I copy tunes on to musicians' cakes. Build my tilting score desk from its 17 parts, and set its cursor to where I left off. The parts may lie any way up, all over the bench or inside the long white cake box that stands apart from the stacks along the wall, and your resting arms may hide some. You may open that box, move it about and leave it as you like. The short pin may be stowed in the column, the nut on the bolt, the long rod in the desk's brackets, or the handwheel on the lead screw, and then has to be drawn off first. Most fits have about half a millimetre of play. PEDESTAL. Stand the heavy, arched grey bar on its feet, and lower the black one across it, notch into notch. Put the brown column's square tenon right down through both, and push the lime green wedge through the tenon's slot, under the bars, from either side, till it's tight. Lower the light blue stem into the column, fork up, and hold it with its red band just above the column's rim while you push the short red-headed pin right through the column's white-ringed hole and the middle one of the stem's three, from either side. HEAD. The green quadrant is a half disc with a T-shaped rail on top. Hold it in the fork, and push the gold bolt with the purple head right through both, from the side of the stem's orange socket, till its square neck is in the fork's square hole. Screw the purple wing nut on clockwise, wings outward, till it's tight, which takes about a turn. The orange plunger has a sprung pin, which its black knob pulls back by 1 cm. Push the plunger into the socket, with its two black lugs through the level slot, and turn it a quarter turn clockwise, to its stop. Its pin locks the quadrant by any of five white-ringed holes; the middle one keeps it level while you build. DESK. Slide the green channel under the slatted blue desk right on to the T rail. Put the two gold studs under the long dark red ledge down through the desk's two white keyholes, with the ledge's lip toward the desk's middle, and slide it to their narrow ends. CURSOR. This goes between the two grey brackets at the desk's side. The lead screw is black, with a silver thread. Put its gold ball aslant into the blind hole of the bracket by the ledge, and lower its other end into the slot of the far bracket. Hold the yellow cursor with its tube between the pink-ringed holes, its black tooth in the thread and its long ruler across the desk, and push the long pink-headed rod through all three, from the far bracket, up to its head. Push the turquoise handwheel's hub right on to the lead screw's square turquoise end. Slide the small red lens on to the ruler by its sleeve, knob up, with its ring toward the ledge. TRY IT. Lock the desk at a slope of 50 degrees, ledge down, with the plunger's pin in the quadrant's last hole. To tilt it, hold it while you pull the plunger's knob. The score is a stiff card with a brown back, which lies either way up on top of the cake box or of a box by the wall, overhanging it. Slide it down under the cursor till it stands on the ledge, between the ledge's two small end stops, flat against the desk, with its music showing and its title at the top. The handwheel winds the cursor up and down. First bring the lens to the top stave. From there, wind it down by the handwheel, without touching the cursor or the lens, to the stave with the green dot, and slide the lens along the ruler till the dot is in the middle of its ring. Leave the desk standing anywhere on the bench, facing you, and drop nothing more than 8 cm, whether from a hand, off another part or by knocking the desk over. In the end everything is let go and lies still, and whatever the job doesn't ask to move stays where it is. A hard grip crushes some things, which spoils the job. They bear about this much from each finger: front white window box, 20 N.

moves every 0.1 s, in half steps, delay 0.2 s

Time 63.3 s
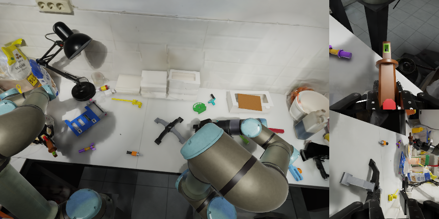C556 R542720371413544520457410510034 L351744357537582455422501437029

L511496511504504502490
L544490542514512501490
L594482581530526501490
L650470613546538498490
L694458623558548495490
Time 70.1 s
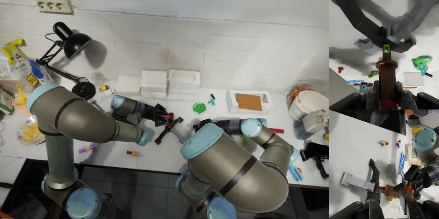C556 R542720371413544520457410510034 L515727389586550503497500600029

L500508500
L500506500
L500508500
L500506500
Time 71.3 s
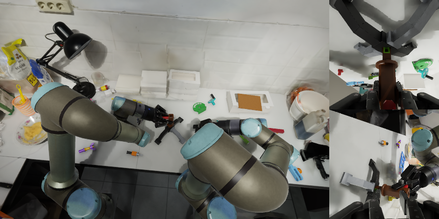C556 R542720371413544520457410510034 L515730389586550503497500600029

L498508500
L498508500
L498506500
L498506500
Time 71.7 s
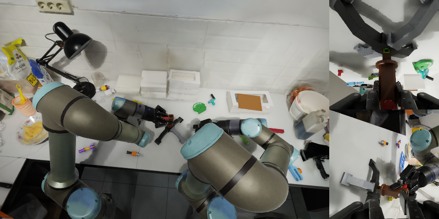C556 R542720371413544520457410510034 L515731389586550503497500600029

L498508500
L498508500
L498508500
L498506500
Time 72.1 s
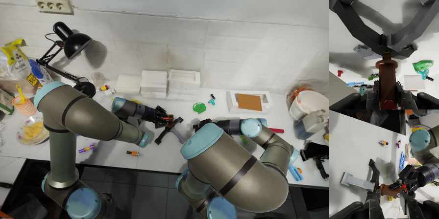C556 R542720371413544520457410510034 L515731389586550503497500600029

L500508500
L500506500
L498506500
L498506500
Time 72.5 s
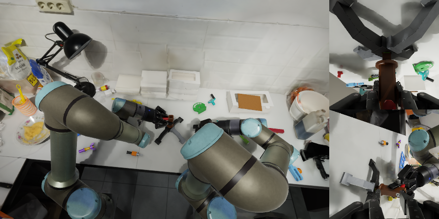C556 R542720371413544520457410510034 L515732389586550503497500600029

L498508500
L498508500
L498506500
L498506500
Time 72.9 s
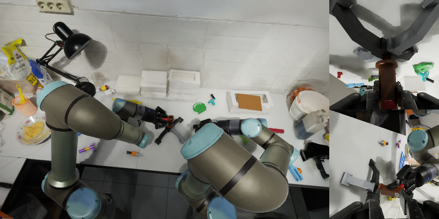C556 R542720371413544520457410510034 L515733389586550503497500600029

L498508500
L498508500
L498506500
L498506500
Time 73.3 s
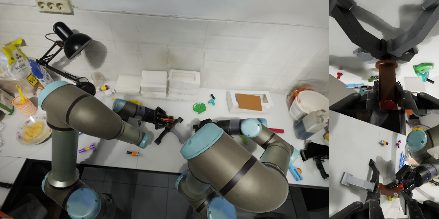C556 R542720371413544520457410510034 L515734389586550503497500600029

L498506500
L500508500
L500508500
L498508500
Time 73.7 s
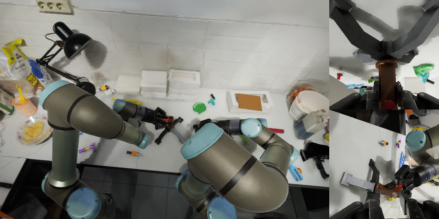C556 R542720371413544520457410510034 L515735389586550503497500600029

L498506500
L498506500
L500506500
L500506500
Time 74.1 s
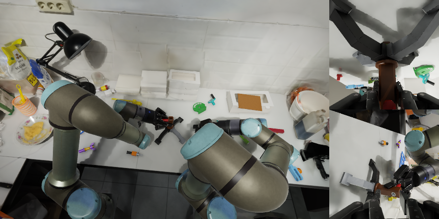C556 R542720371413544520457410510034 L515736389586550503497500600029

L498506500
L498506500
L498506500
L500506500
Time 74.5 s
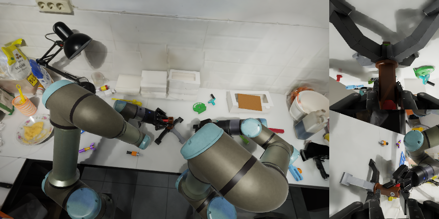C556 R542720371413544520457410510034 L515737389586550503497500600029

L500500500
hold
hold
hold
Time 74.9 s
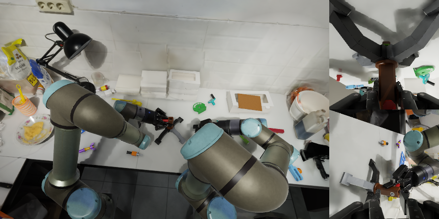C556 R542720371413544520457410510034 L515737389586550503497500600029

L498502500
L498504500
L498506500
L498508500
L498508500
L500500500
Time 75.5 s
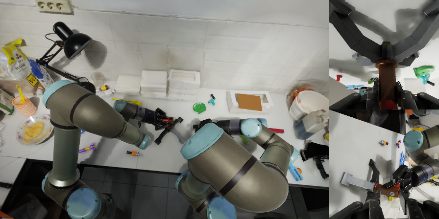C556 R542720371413544520457410510034 L515737389587550503497499600029

hold
hold
hold
hold
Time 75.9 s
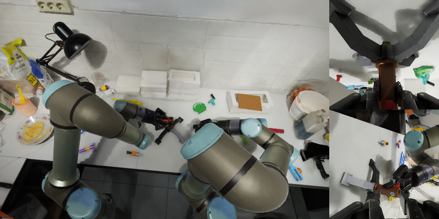C556 R542720371413544520457410510034 L515737389586550503497500600029

L500500500502500498514
L500500500502500498509
L500500500500500498509
hold
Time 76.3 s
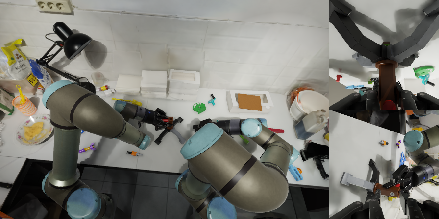C556 R542720371413544520457410510034 L515737389587550503497499600034

hold
hold
hold
L498500500
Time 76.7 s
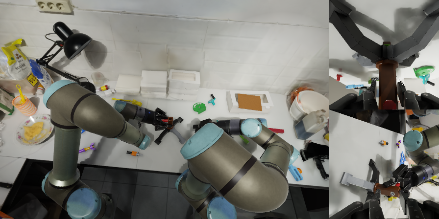C556 R542720371413544520457410510034 L515737389587550503497500600038

L492496500
L486492499
L480488499
L478486497
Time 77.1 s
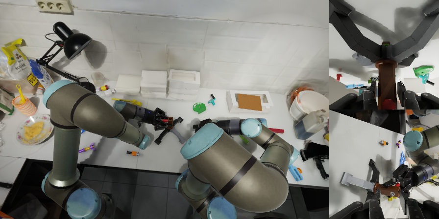C556 R542720371413544520457410510034 L514736389587550503497500600038

L476486499
L484490499
L474460499
L462428496
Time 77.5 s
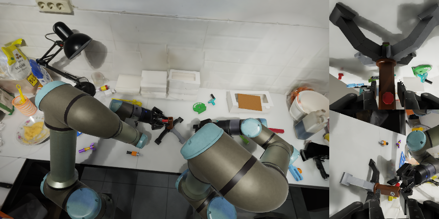C556 R542720371413544520457410510034 L510734389587549503497500600038

L468436498
L486474499
hold
hold
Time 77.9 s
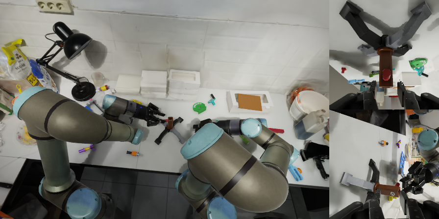C556 R542720371413544520457410510034 L505725389587549503497500600038

R506502500498502500500
R522510501492508498500
R546518500482516495500
R570528499472524493500
R590534496466532492500
R602538493462538492500
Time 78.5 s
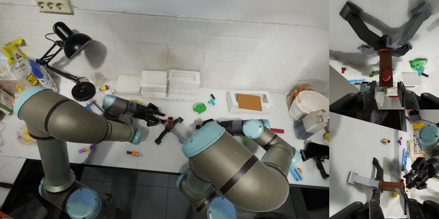C556 R550722371416548523456413522034 L505725389587549503497500600038

R608538489460542492500
R607536485460542494500
R601534481464540494500
R589530480468536496500
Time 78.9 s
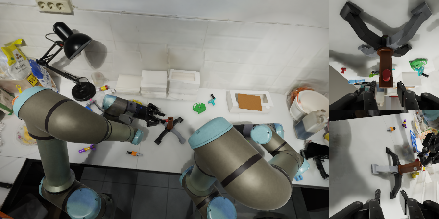C556 R569729369425559530462425553034 L505725389587549503497500600038

R569522483476530495500
R543514488484520499500
R518506495494508498500
R504502498
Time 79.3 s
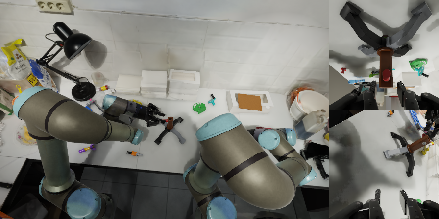C556 R582734366433566533472436572034 L505725389587549503497500600038

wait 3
R502502500498502500500
R506504500496506500500
R514506499490510500500
R522510499486516501500
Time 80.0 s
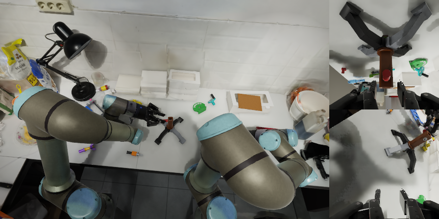C556 R583734366434567534473437573034 L505725389587549503497500600038

R530512501482520501500
R536516500478526501500
R540518498476530501500
R546518498474536499500
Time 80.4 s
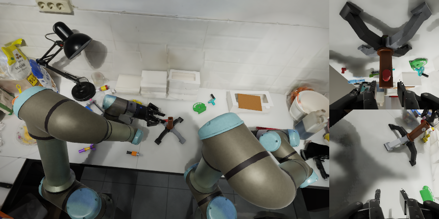C556 R588736366437570534483445582034 L505725389587549503497500600038

R550518498472538499500
R554520497470542501500
R558520497470546501500
R562518497470548501500
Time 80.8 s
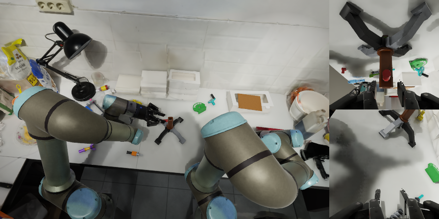C556 R597740365446577535504461592034 L505725389587549503497500600038

R562518495472550501500
R562518493474552501500
R562516493476552501500
R560514493476552503500
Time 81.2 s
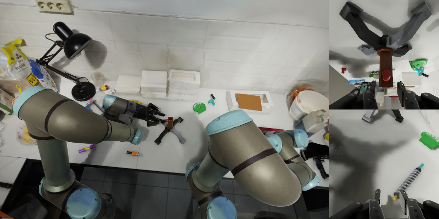C556 R608743364457583536534478591034 L505725389587549503497500600038

R560512493478550503500
R558512493480550501500
R554510491484546501500
R550508492486544501500
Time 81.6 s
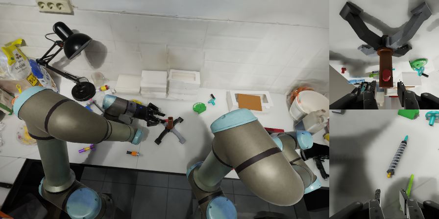C556 R619745363468587536562491578034 L505725389587549503497500600038

R544506492488538503500
R536506494490534502500
R530504495494526500500
R522502495496520500500
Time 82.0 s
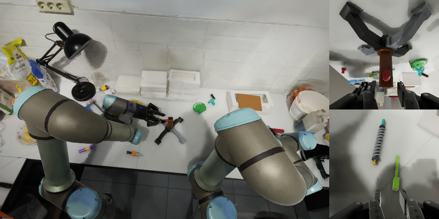C556 R627746362476590536580497560034 L505725389587549503497500600038

R514502497496512500500
R506502498498506500500
hold
hold
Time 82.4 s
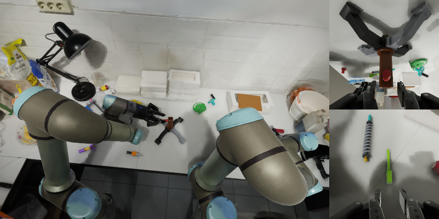C556 R630747361480591536585498552034 L505725389587549503497500600038

hold
hold
R497506510500500500494
R491512518500500500494
R485518525500500500495
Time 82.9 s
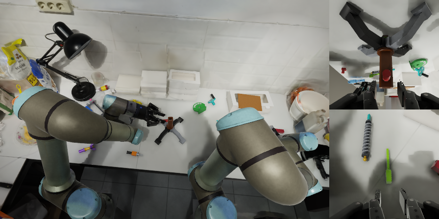C556 R630747361480591537585498552034 L505725389587549503497500600038

R489514517
R489516517
R487516519
R483520525
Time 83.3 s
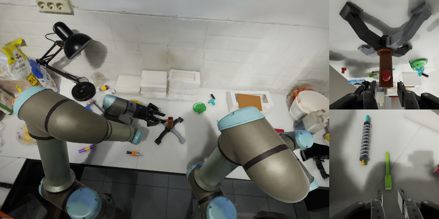C556 R629749365480591537585498552029 L505725389587549503497500600038

R487514517
R491520512
R493524510
R493526510
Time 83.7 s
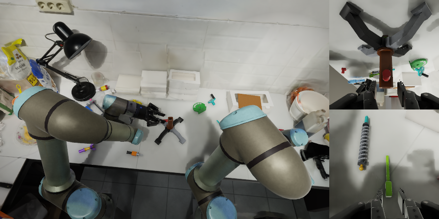C556 R626752368480591537585497552029 L505725389587549503497500600038

R492522508
R494520506
R494518506
R494514506
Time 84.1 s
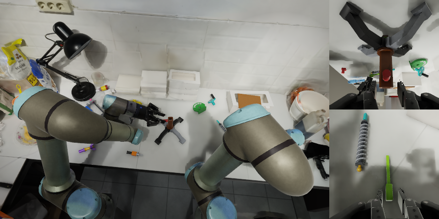C556 R626756370480591537585498552029 L505725389587549503497500600038

R496510504
R496506502
R498504500
hold
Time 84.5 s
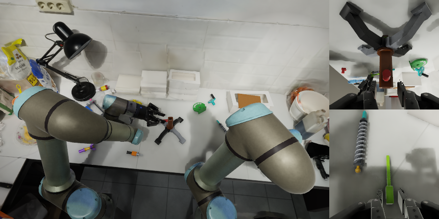C556 R625758371480591537585498552029 L505725389587549503497500600038

R498502500498500500472
R498502500498500502472
R498502500500500500472
R500500500500500500488
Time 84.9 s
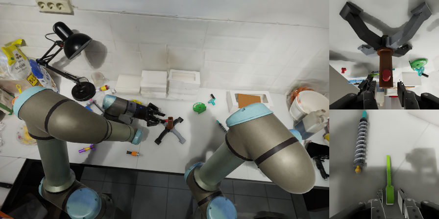C556 R625758371480591536585498552013 L505725389587549503497500600038

R500500500500500500488
R500500500498500502488
hold
hold
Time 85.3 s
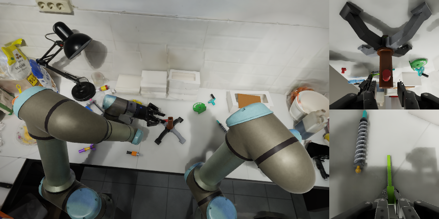C556 R625758371480591536585498552012 L505725389587549503497500600038

hold
hold
R500490500
R500482500
R502460500
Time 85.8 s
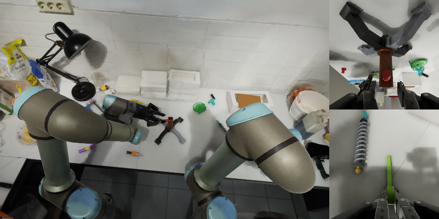C556 R625758371479591536585499552012 L505725389587549503497500600038

R502446500
R502436500
R500436500
R500460500
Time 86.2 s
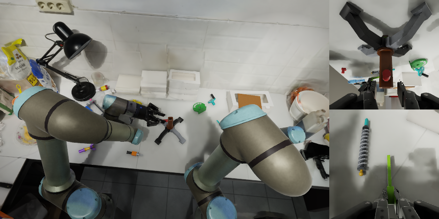C556 R625750371479591536585499552012 L505725389587549503497500600038

R502482500
hold
hold
R488500509500496500490
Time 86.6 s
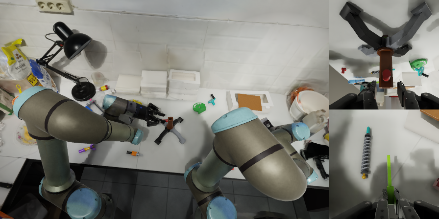C556 R625745371479591536585499552012 L505725389587549503497500600038

R455506528502482500490
R407512557502462502490
R358518577500444504490
R316522583500432506490
R286526577500424506490
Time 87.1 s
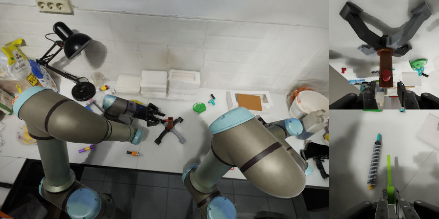C556 R610747379472591531573499568012 L505725389587549503497500600038

R267528560500418508490
R266526538500420508490
R276524515500426508490
R304522500500436506490
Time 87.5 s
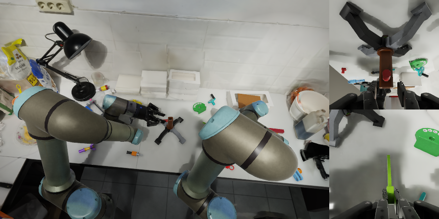C556 R569751391456589513531502595012 L505725389587549503497500600038

R347518490500448506490
R405512489500468504490
R460504494500486502490
R490500498
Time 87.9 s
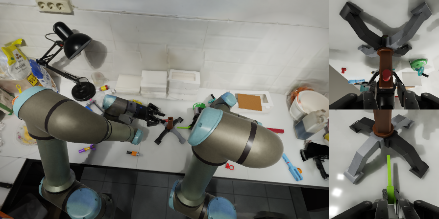C556 R539755390451587497497502600012 L505725389587549503497500600038

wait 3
R498500500
R496500500
R494500500
R494500500
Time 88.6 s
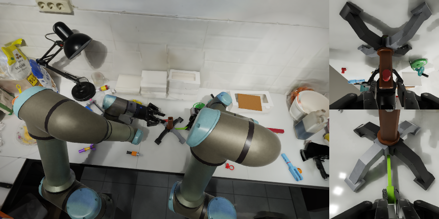C556 R538755390451587496495502600012 L505725389587549503497500600038

R494500500
R494500500
R494498500
R494498500
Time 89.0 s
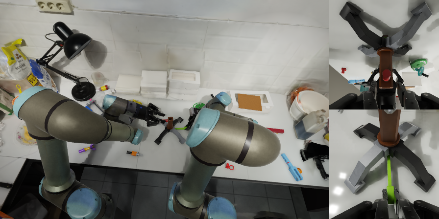C556 R537755390451587496495502600012 L505725389587549503497500600038

R496498500
R494498500
R494498500
R494498500
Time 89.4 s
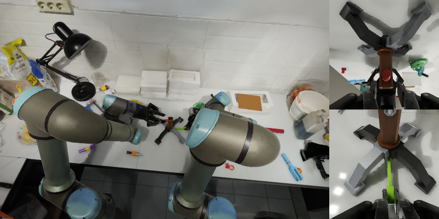C556 R536755390451587496495502600012 L505725389587549503497500600038

R496498500
R496498500
R494500500
R494500500
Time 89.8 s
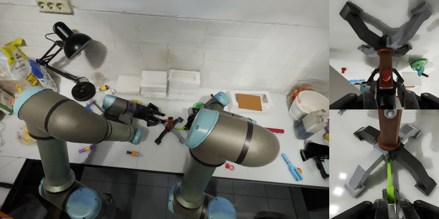C556 R535755390451587496495502600012 L505725389587549503497500600038

R494500500
R494498500
R494498500
R496498500
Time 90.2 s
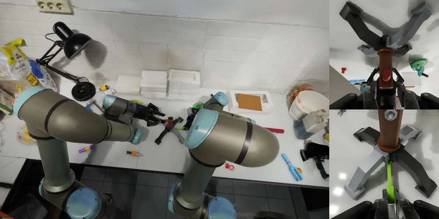C556 R534755389451587496495502600012 L505725389587549503497500600038

R494500500
R494500500
R494500500
R496500500
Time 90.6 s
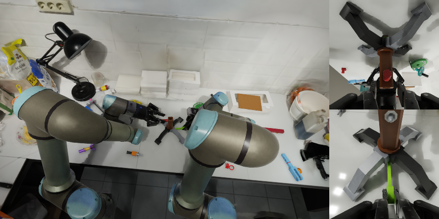C556 R533755390451587496495502600012 L505725389587549503497500600038

R494500500
R494500498
R494500498
R494500500
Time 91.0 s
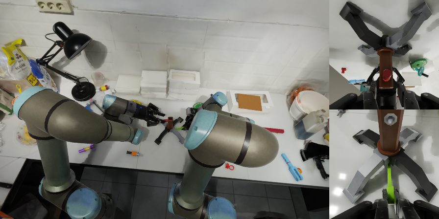C556 R532755390451587496495502600012 L505725389587549503497500600038

R494498500
R494500500
R496500500
R494500500
